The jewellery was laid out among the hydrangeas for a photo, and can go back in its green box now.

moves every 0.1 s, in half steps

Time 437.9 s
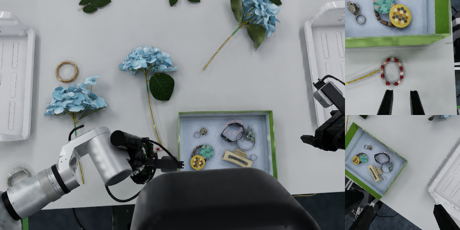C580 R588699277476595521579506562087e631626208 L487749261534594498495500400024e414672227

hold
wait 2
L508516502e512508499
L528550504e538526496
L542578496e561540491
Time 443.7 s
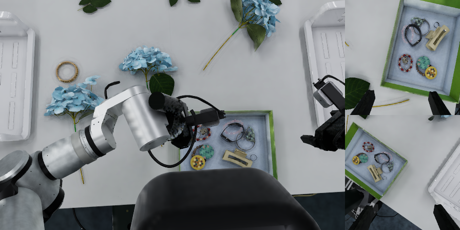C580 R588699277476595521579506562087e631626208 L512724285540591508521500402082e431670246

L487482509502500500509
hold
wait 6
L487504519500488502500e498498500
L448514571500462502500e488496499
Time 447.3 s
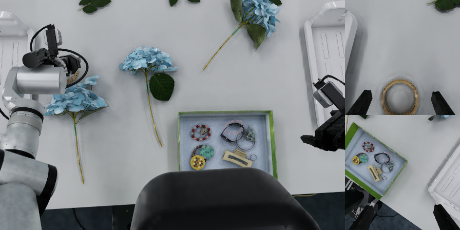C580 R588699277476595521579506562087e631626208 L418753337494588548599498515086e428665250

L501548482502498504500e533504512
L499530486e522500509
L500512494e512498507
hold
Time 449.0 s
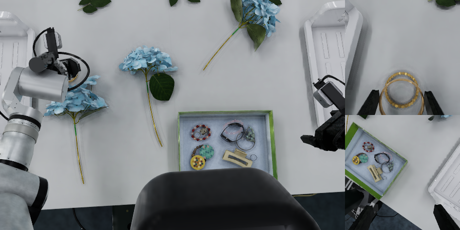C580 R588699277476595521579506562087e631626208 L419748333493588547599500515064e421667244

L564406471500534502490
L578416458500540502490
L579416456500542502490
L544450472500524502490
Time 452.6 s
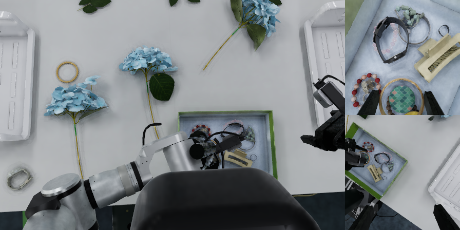C580 R588699277476595521579506562087e631626208 L530755270537591517541500409064e449681234

L502506496
hold
hold
hold
hold
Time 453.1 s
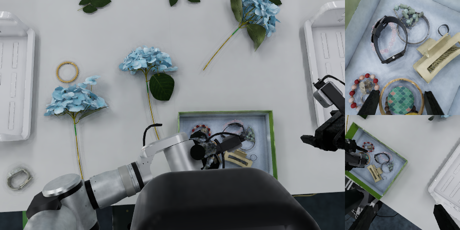C580 R588699277476595521579506562087e631626208 L531756270537591516541500409064e450681234

L500500500502500500515
L500500500502500500515
L500500498500500500512
hold
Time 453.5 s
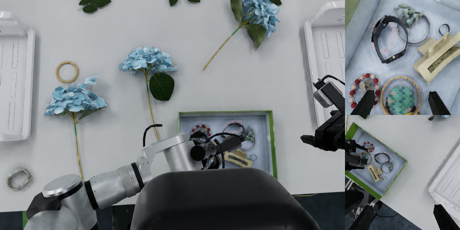C580 R588699277476595521579506562087e631626208 L530756270537591517541500409078e449681234

L490452495e473488523
L482404491e452480531
L451402521502504500509
L423424546502502500509
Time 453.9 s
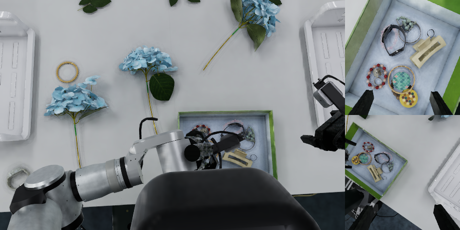C580 R588699277476595521579506562087e631626208 L524741270538591515541499409084e440677239

L404436565504498502506
L408434561
L408434561
L408434561
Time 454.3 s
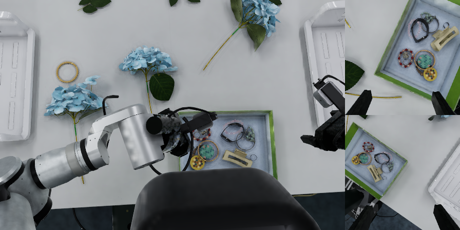C580 R588699277476595521579506562087e631626208 L509729280537591516541499409087e426670243

L408434561
L406434561
L406434561
L407434559
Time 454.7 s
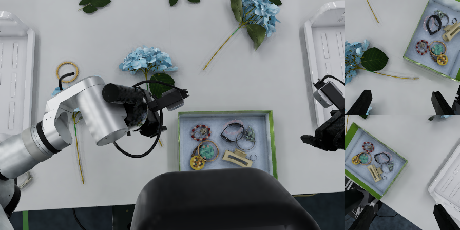C580 R588699277476595521579506562087e631626208 L491716291538591516540499409087e414660245

L442460539
L477486519
hold
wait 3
L495502510500496500500e500500500
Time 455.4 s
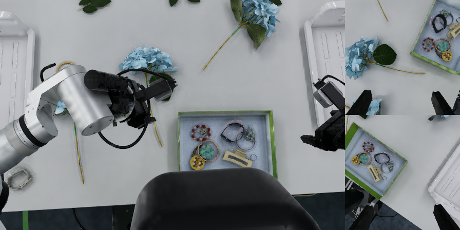C580 R588699277476595521579506562087e631626208 L484711296537591517541500409087e410655245

L486510531502484498500e502504498
L475518561504470496500e506508498
L459526584504456494500e510512499
L442534601504446492500e514516499
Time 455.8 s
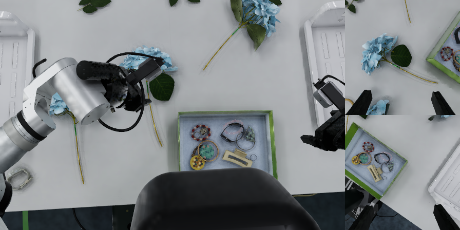C580 R588699277476595521579506562087e631626208 L479714307535590526558501419087e411657245

L422544610504438492500e516518499
L400554607504434494500e518520497
L383562596504432494500e518520497
L371568579504432494500e518522495
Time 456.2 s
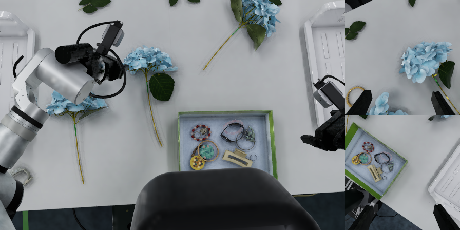C580 R588699277476595521579506562087e631626208 L456726331521587545591500459087e414661245

L365572557504434498500e518522495
L368574535504438498500e518520495
L377572515502446500500e516518495
L388566498500456500500e514516495
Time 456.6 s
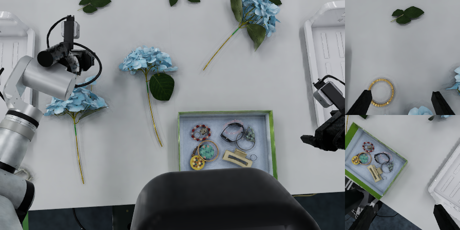C580 R588699277476595521579506562087e631626208 L433738338502585552600500496087e418664244

L410556489502464500500e512514495
L433544486500472502500e508510494
L463526488498484500500e508506498
L486508497e502502498
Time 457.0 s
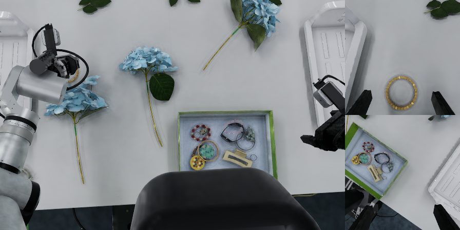C580 R588699277476595521579506562087e631626208 L418747335491585552599500516087e420666243

hold
hold
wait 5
L500506500e504502500
L500516502e514502509
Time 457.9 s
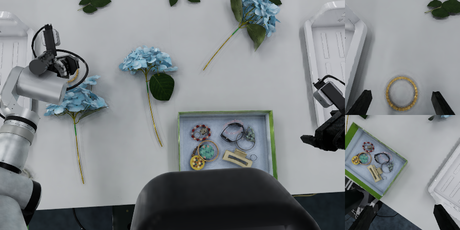C580 R588699277476595521579506562087e631626208 L418748336491585552599500516087e421666244

L500528504e525502517
L502538504498500498500e537500526
L502544498e544498528
L500544494e546498529
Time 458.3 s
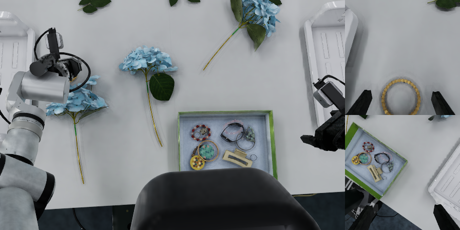C580 R588699277476595521579506562087e631626208 L418756336492585552599499516087e427666248

L501538490498498500500e545496527
L503530490e537494522
L502518494498498500500e525494515
L500506496e510498507
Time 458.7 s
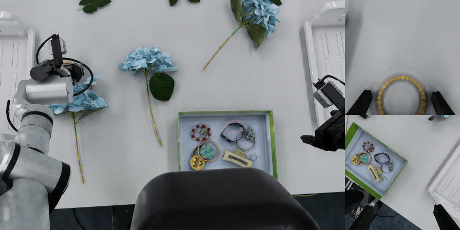C580 R588699277476595521579506562087e631626208 L418761334492586550599500516087e434665252

Le496502498
hold
L496500500
hold
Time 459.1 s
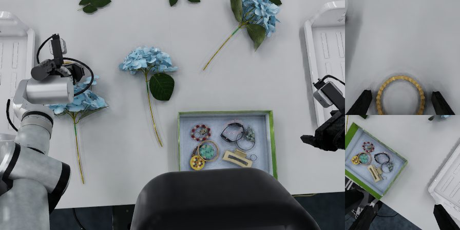C580 R588699277476595521579506562087e631626208 L419761334492586550599500516087e434665252

hold
hold
hold
L500500500500500500468
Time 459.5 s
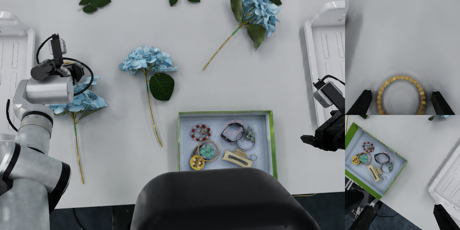C580 R588699277476595521579506562087e631626208 L418761334492586550599500517081e434665252

L500500500500500500468
L500500500500500500480
L500498500500500500486
L500468504500502500486
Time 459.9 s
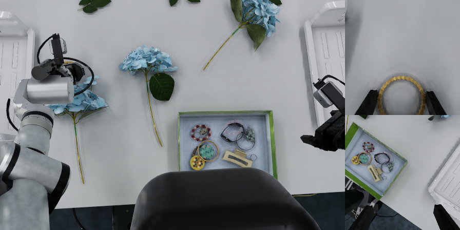C580 R588699277476595521579506562087e631626208 L419760334492586550599499517070e432665251

L496452500500502502486
L494418498
L521404479500518502490
L543392474502534502490
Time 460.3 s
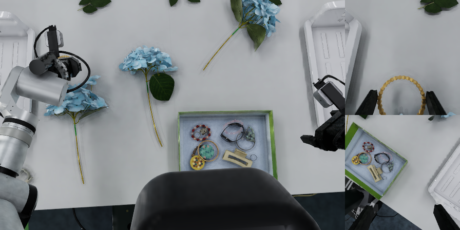C580 R588699277476595521579506562087e631626208 L421746333494586550599500512070e418666242

L554402463498540502490
L554400463498540504490
L531440478500524504490
L508482492500508502490
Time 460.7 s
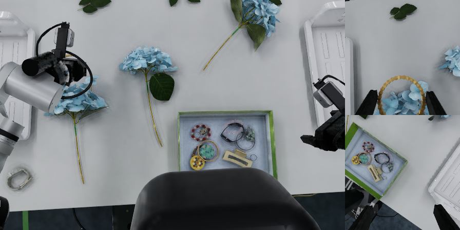C580 R588699277476595521579506562087e631626208 L431728328505587550599501487070e407661236

L496502494
L496502496
hold
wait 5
L533508492498508500490e508506502
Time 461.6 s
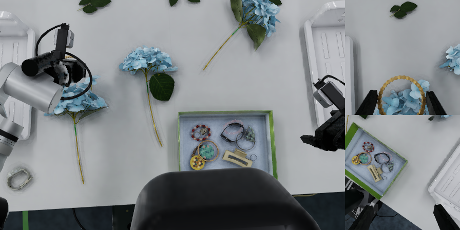C580 R588699277476595521579506562087e631626208 L431729327505587549599502486070e408662236

L616526464492534500490e527520512
L727540424484568499490e559538521
L805534377482594499490e586548531
L703512417490562497490e559530521
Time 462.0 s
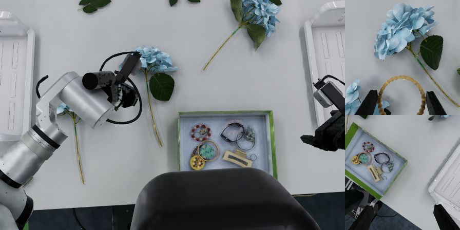C580 R588699277476595521579506562087e631626208 L468735312521591535585500448070e417667239

L702496391494570498490e565526520
L735484339498596502490e587530523
L689482372498570494490e567524514
L639472385502562496490e559514511
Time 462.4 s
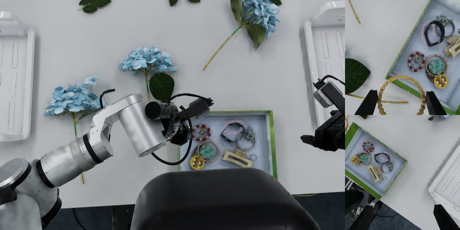C580 R588699277476595521579506562087e631626208 L509733285536592516545498410070e431672242

L627470371506570500490e563512512
L617466382504558494490e558510509
L545484454502522498490e524504503
L510496493
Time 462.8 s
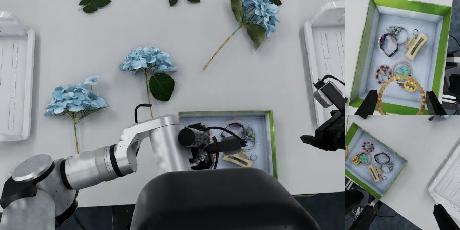C580 R588699277476595521579506562087e631626208 L525729268540591506516500401070e439674244

L504498500
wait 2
L504512502e504504496
L508548506e511514483
L506592506498498498490e520524469
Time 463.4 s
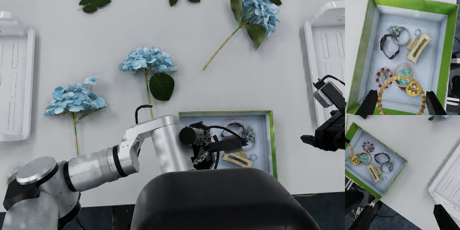C580 R588699277476595521579506562087e631626208 L527735270541591507516501401070e441676242

L500618496e522528461
L491614489498500502490e522524463
L493578486e518518473
L496534492e509508488
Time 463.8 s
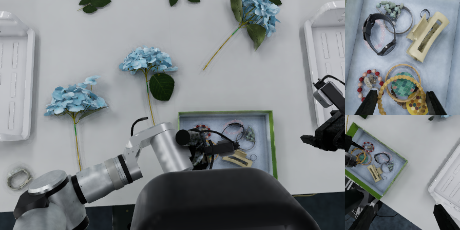C580 R588699277476595521579506562087e631626208 L525753269540591507516500401069e444680236

L502506496
hold
hold
hold
L502500498500500500514
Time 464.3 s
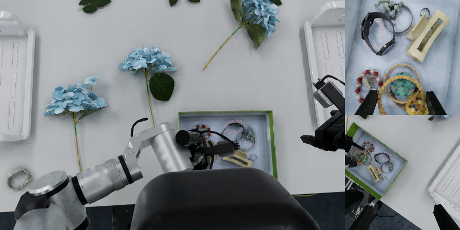C580 R588699277476595521579506562087e631626208 L525754269540591507516500401070e444680235

L502500498500500500514
L500500500500500500511
hold
L490452497
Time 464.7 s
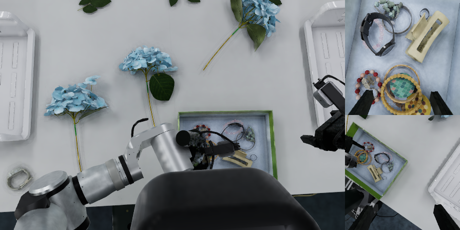C580 R588699277476595521579506562087e631626208 L526754269541591507516500401082e444680235

L480404497e455480524
L446402497502500500496e425474516
L410426495
L392440490
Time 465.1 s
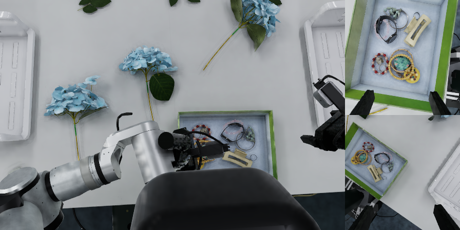C580 R588699277476595521579506562087e631626208 L513735266540591506516500401079e429675237

L394438488
L394438488
L392438488
L434464496
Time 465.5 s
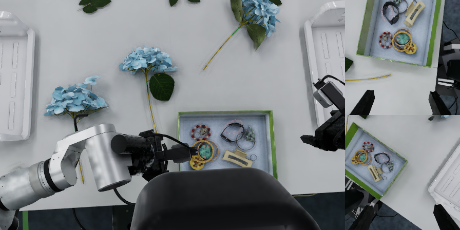C580 R588699277476595521579506562087e631626208 L494723264540591506516500401079e411667233

L476488501
hold
hold
L496500502
L496500502
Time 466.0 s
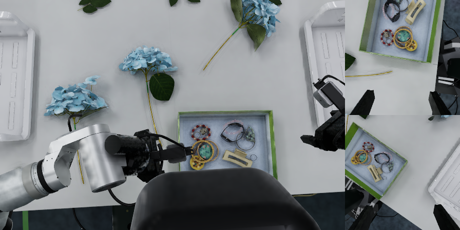C580 R588699277476595521579506562087e631626208 L492722264540591507516500401079e409665232

hold
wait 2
L488508503498498500500e494498492
L451532509494490504500e481496475
L399562516487476509500e465490452
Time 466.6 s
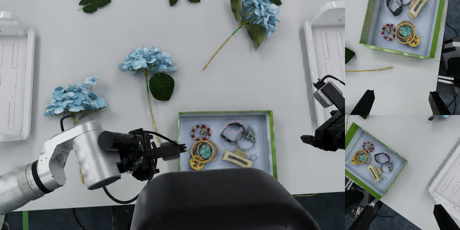C580 R588699277476595521579506562087e631626208 L486726265538592506521497402079e406664228

L347584514483466515500e452482431
L298596503481460519500e444470419
L257596483481456523500e443458411
L230582459484454527500e447446411
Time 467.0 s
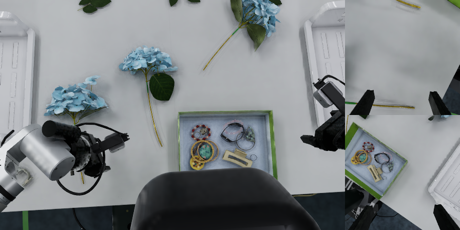C580 R588699277476595521579506562087e631626208 L451742265527596503543491410079e397659215

L223558439486458531500e452438419
L234532427488464531500e462436434
L267510431492470530500e471440448
L319496440495478524500e480452463
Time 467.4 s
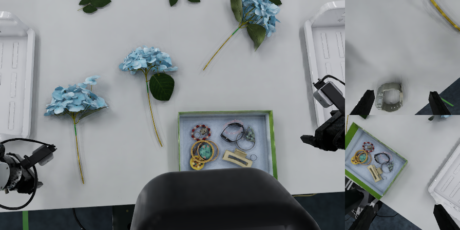C580 R588699277476595521579506562087e631626208 L395749252505600500567497426079e389647201

L390492462497488514500e489470477
L455494483500494506500e495486490
L492498498
hold
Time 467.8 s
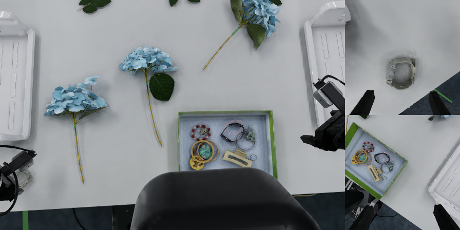C580 R588699277476595521579506562087e631626208 L386748248500600500570500428079e387644199

hold
hold
L500516504500502500500e504512506
L501550510500506500500e513536519
L507576512500512500500e522554531
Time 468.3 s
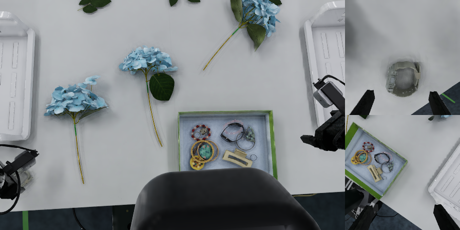C580 R588699277476595521579506562087e631626208 L386754249500600500567500426079e389647201

L511564511500510500500e523546527
L508530506e511522515
L502508502
hold
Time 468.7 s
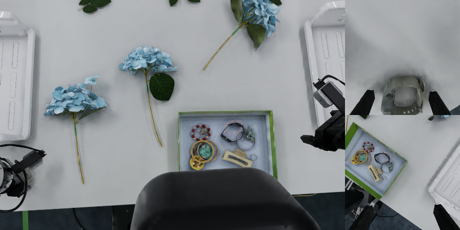C580 R588699277476595521579506562087e631626208 L387760250500600500565500424079e391652204

hold
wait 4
L502500500500500500461
L502500500500500500461
L502500500500500500474
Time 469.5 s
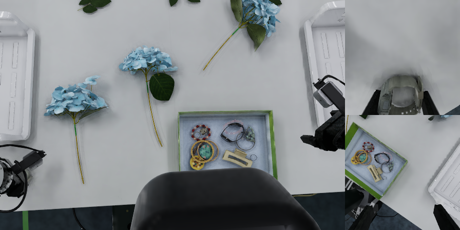C580 R588699277476595521579506562087e631626208 L387760250500600500565500424054e391652204

L502500502500500500486
L500500502500500500486
L500498500500500500486
L500450498
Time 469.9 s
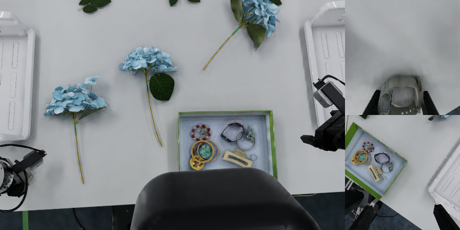C580 R588699277476595521579506562087e631626208 L387759250500600500565500424054e390650204

L498402500500502500490
L533400514
L575424518
L601436522
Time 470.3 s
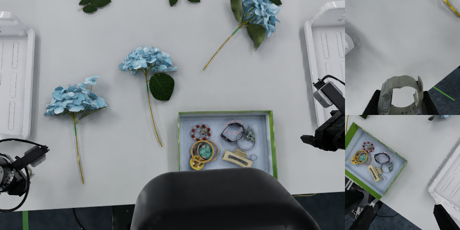C580 R588699277476595521579506562087e631626208 L395743252500600500565500424054e386640202

L597434525
L559458519
L517484511
L496498502
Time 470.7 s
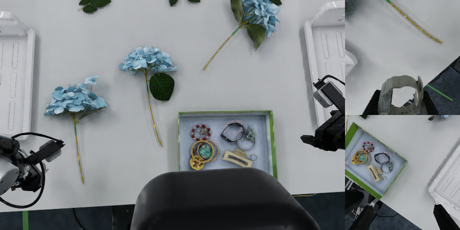C580 R588699277476595521579506562087e631626208 L407735255500600500564500423054e385639205

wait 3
L504504502e502506500
L522514507502496496490e508524502
L553530515502494492490e518548505
L585540525505492490490e529572514
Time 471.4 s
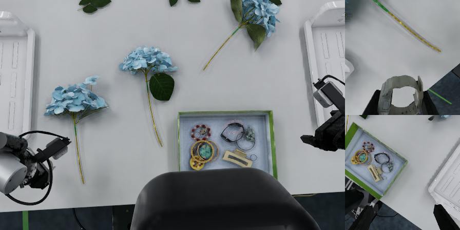C580 R588699277476595521579506562087e631626208 L413739257502600502567500425054e388645206

L618546537507492486490e543588520
L648544544507494484490e558600531
L675536552509496482490e574602542
L701522559511500481490e589598553
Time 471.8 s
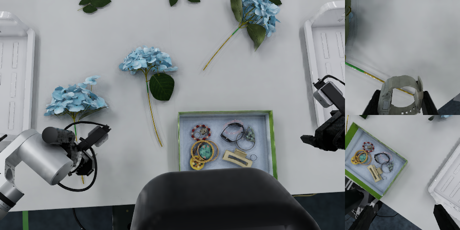C580 R588699277476595521579506562087e631626208 L443747267511599508570498429054e400663212

L715504558513502481490e603588560
L723482556515504481490e613576564
L720464548517508483490e617560563
L708450538517508485490e617542561
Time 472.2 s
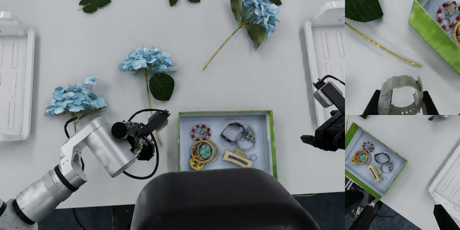C580 R588699277476595521579506562087e631626208 L485743278522596518568498427054e422677224

L687442524515508485490e607528552
L655442517515508487490e592516541
L616452508513506491490e570508530
L570468502506504494490e545502519
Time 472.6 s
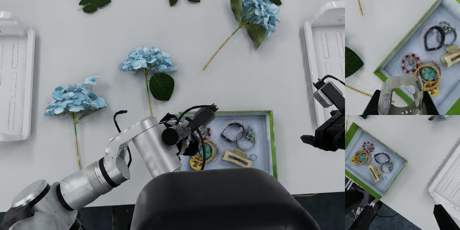C580 R588699277476595521579506562087e631626208 L511733281530592526565500424054e437681231

L530488498e520500507
L508498498
hold
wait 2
L510512501e508500502
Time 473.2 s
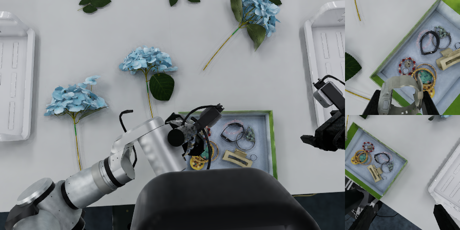C580 R588699277476595521579506562087e631626208 L515732281531591526565500424054e440681232

L524540505e520500507
L540570508e535500512
L542586508e543500512
L536580506e541498510
